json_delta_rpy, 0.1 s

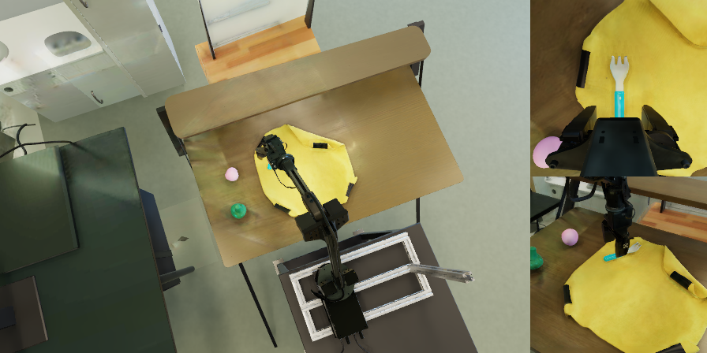R 398 41 42, 2 1 -100, -56 -83 -2, 56. Camera 160 145 1060, 18 -6 -98, -33 -94 0

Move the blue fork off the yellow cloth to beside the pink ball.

{"arm": {"position": {"x": -0.3, "y": 0.1, "z": -1.2}, "grip": 0.96}}
